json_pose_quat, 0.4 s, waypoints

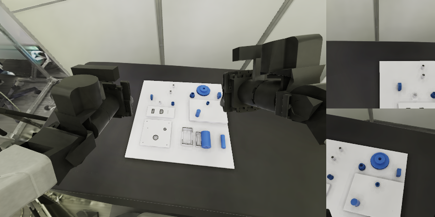R 446 -156 162, 70 13 -70, 18 -98 0, 43. L 443 178 154, 91 -4 -42, -4 -100 1, 48. Camera 191 13 515, 54 8 -84, 8 -100 -4
{"right": {"position": [0.446, -0.156, 0.162], "rotation": [0.037, -0.917, -0.085, -0.387], "gripper": 0.043}, "left": {"position": [0.443, 0.178, 0.154], "rotation": [0.014, 0.843, -0.014, 0.537], "gripper": 0.048}}

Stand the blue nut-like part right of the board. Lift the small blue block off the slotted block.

{"right": {"position": [0.483, -0.121, 0.120], "rotation": [0.044, -0.926, -0.112, -0.359], "gripper": 0.044}, "left": {"position": [0.458, 0.156, 0.085], "rotation": [0.008, 0.849, -0.012, 0.528]}}
